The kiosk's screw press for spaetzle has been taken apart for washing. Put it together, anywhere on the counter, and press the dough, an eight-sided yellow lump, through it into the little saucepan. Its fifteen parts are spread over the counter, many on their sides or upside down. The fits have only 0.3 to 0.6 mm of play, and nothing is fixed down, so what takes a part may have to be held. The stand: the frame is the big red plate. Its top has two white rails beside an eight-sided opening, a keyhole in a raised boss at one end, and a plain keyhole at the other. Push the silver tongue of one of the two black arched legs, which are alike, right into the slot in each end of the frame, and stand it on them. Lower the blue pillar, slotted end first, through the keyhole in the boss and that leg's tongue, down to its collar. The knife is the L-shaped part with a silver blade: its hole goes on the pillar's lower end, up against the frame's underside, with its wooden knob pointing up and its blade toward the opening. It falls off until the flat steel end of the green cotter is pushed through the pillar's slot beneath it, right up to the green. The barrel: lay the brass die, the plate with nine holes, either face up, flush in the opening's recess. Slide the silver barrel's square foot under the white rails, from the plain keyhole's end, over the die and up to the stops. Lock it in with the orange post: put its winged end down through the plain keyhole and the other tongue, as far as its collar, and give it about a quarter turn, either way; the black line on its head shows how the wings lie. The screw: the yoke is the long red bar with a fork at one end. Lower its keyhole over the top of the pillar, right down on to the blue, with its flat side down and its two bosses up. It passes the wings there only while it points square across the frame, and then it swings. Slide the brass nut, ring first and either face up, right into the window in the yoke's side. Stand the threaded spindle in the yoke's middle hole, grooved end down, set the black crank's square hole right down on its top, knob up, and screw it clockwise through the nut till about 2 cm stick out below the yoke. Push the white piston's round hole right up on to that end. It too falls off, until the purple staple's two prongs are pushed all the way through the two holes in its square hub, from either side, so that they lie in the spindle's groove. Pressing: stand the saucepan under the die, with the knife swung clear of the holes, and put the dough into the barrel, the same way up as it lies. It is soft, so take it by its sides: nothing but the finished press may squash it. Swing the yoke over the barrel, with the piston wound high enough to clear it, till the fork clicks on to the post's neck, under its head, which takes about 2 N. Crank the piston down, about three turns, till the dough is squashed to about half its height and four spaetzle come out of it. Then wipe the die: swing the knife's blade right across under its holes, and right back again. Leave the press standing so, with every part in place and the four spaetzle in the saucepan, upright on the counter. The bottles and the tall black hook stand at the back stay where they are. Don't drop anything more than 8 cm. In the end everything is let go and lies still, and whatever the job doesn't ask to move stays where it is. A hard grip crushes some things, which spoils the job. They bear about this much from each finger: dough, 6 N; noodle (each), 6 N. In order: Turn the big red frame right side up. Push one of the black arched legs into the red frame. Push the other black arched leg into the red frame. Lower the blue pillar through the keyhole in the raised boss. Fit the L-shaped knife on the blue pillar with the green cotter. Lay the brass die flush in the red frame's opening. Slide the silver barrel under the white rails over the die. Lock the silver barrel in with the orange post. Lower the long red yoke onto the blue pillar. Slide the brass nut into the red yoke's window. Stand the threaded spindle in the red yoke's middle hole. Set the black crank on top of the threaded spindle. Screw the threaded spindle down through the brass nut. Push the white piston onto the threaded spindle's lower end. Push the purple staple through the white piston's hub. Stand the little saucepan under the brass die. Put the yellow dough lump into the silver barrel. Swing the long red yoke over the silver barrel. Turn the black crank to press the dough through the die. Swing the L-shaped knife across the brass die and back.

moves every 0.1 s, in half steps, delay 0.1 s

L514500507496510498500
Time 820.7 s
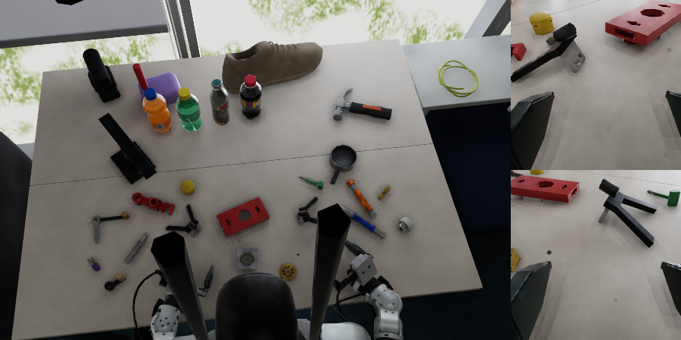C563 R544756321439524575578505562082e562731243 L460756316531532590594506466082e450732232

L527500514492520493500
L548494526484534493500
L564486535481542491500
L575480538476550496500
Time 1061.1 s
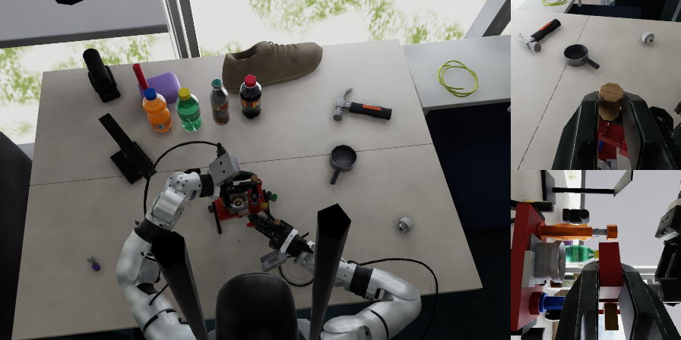C563 R493727335418497557501400497012e571718285 L499710350588538528530499405015e440701298

L508496497
L506496496
L506496496
L504496496
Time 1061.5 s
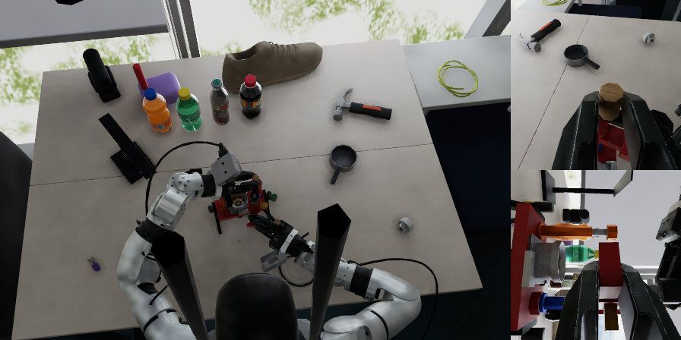C563 R493727335418497557501400497012e571718285 L499710350588539528530499405015e440701299

L504496496
L504496496
L504498498
L502498498
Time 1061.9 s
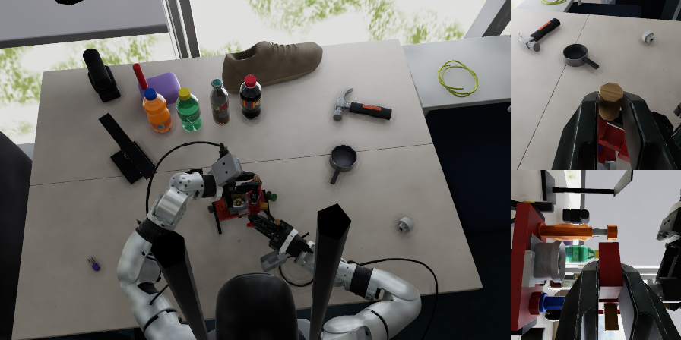C563 R493727335418497557501400497012e571718285 L500710350588539527530499405015e440701299

L502498500
hold
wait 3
R500500500500500500520 L500500500500502500514
R500500500500500500520 L500500500500502500514
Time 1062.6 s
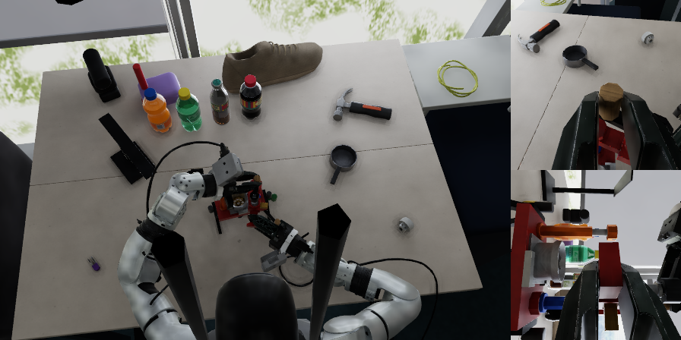C563 R493727335418497557501400497015e571718285 L500709350588539527530499405016e440701299

R500500500500500500516 L498500500500500500511
hold
hold
hold
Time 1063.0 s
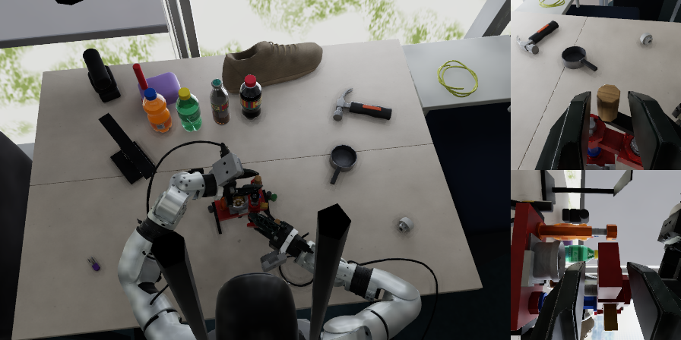C563 R493727335418497557501400497031e571718285 L500709350588539526529499404027e440701299

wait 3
R511502491 L488494497
R523502484 L476486494
R532500476 L465480491498496498500
R532498472 L465476491498494494500
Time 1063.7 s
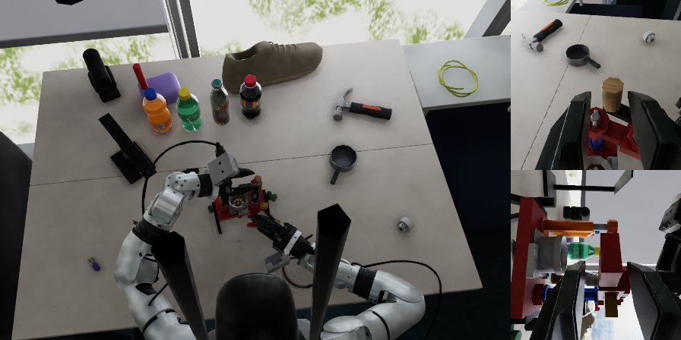C563 R497727333418498558500400496031e574716283 L496708350587539529531500405027e437701297

R538504475498502494500 L454486493495482486500
R544510479495506488500 L444500496494470477500
R563520493492512475500 L422520494492454473500
R580526504490518467500 L412526492492446469500
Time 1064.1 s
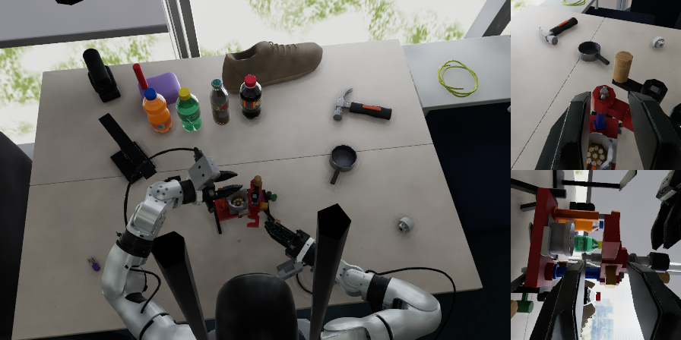C563 R505728330420505560492400498031e578708278 L485710349584533543548491413027e431704288

R605536516485522459505 L407534483492440471500
R624544525481528453505 L403532483494438475500
R640546530478532450506 L397534478495438482505
R650546531476536450500 L393534476495436486505e485524403
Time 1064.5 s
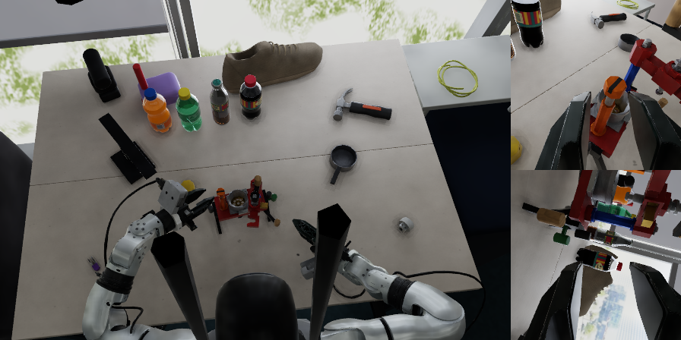C563 R526735334435531570464407508036e581694273 L466722345565530570576477439029e424711271

R659544526474538450506 L384540469493434489500e493522401
R663542522473538452500 L376544463490430493500
R665538514471540454505 L369548454490428499500
R670536511469542454500 L369552448488428501500
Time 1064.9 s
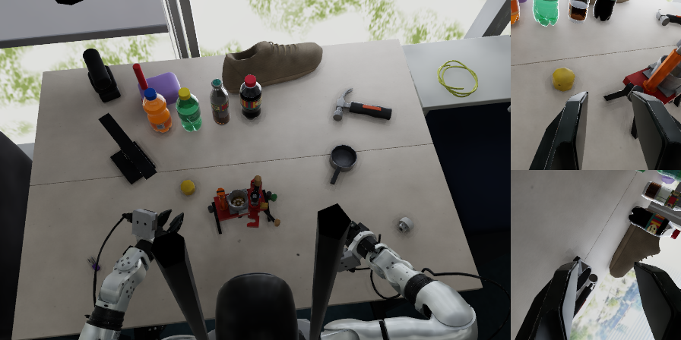C563 R552741338463556574443423530042e581685270 L445734336532537587593471478031e423713253

R668532502469544456500 L368552438485430507500
R667526498469544458500 L369556430481430511500
R651520493473540462500 L375554425479434514500
R637518492474538466500 L380556421477436516500
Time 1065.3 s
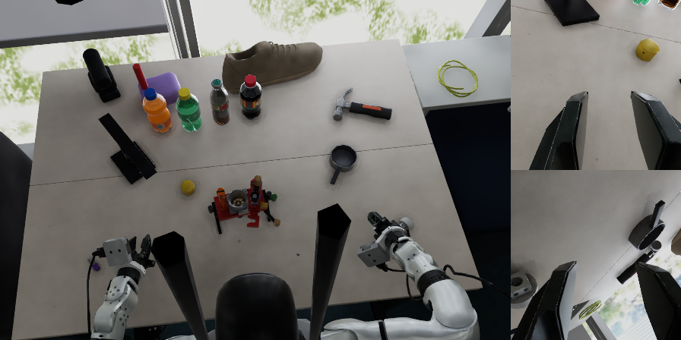C563 R579746338496574567436447556044e580684270 L423745324493548588594475522031e426715241

R607524490476534474500 L391552422477442518500
R593524491480530476500 L401550425475444518500
R569524493485522481500 L421544436477454516500
R550520496489518483500 L434542445479460514500
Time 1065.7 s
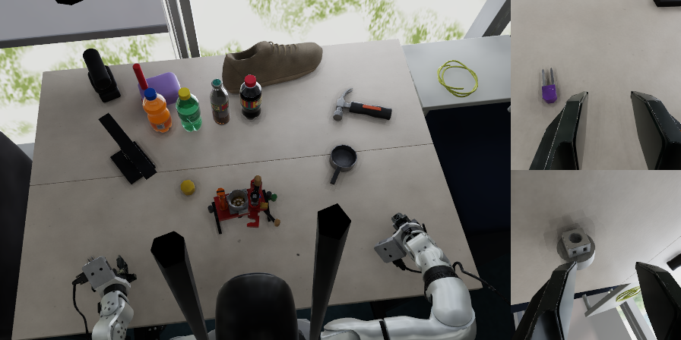C563 R592751337515581556441462571044e581687272 L406751313461555574584488553031e428716237

R532510496493512487500 L455538461481470513500
R526502498497508492500 L468534474483478509500
R522498498498504494500 L483524481488488505500
R518498497 L491520483492494503500
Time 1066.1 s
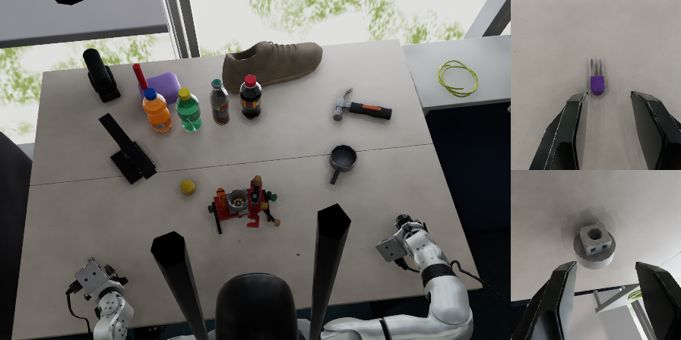C563 R595753337520582553442466574044e581690273 L400755309448557563576497565031e429718238

R514498497 L499514486494498502500
R514498497 L499510488
R512498497 L499508490
R508498497 L501508490
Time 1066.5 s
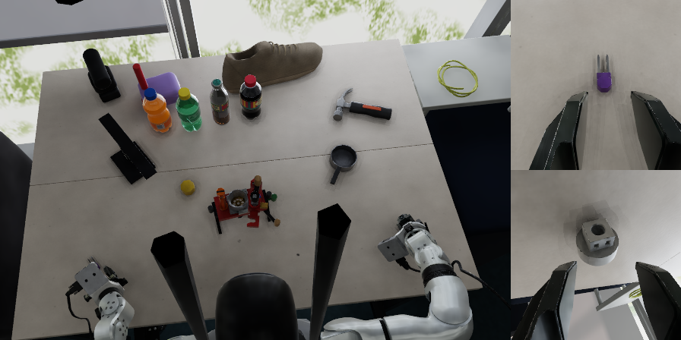C563 R596753337521582553442466574044e581690273 L400756309447558562575498566031e429718238

R504498498 L501508492
R504500498 L500506494
L500502496
hold
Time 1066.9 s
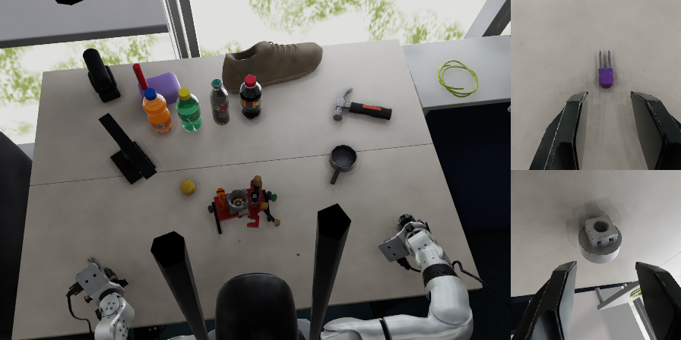C563 R596753337522582553443467575044e581690273 L400757308447559562575499566031e429718238

hold
hold
R502510502502502502500 L496508506
R504518506504502502500 L491516511500498500500
R505526510506504504500 L487526511
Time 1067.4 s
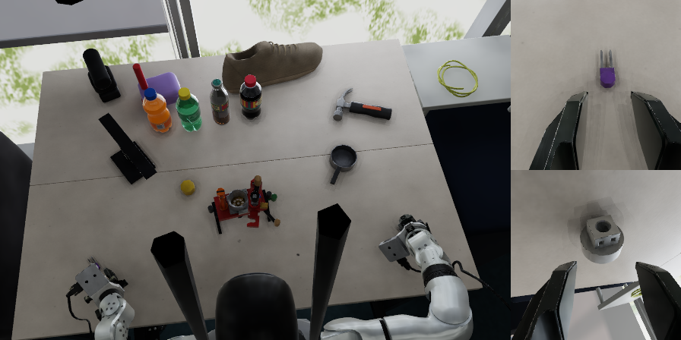C563 R597754337522582553443466575044e581691273 L399758309446558561575499566031e429718238

R505528510506504504500 L489528511496498498500
R508526507506504504500 L491526507
R506520506 L493520508
R504518506 L493516508
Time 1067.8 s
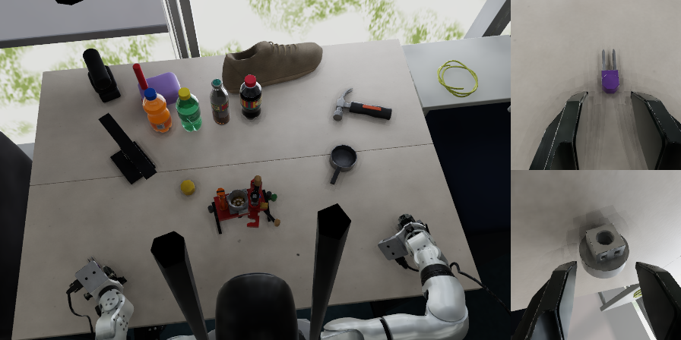C563 R598757339521580556446462575044e582694274 L397761310446559560574500567031e429720241

R501518508 L491514509
R499512508 L493510510
R499512508 L493510508
R499512508 L495508510
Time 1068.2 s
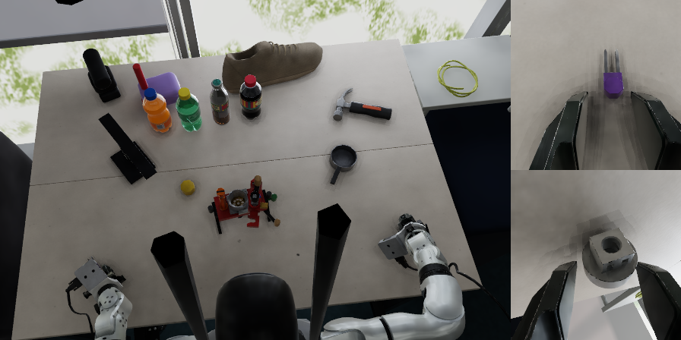C563 R599759339522580556446462575044e581697275 L396763311446560559574500567031e429721243

R496510506500498500460 L495506508500498500468
R496506504500498500460 L500504504500498500468
R496504502500498500465 L502504500500500500482
R494504502500498502465 L502504500500500500488
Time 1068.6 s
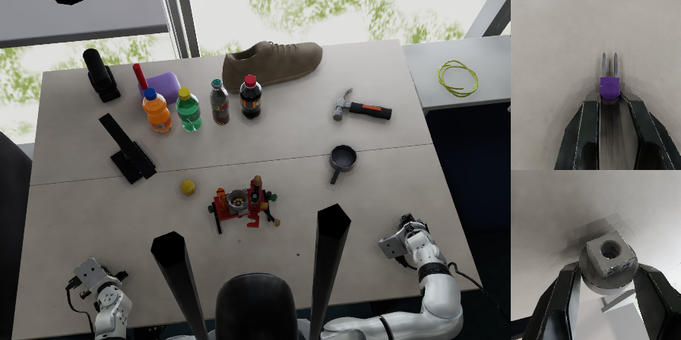C563 R599760340522580556445462575036e581698276 L395763312446559560574500567013e429722244

R494504502500500502465 L502504500500500498488
R494504502 L502504500500500498488
R494504502
R494504500
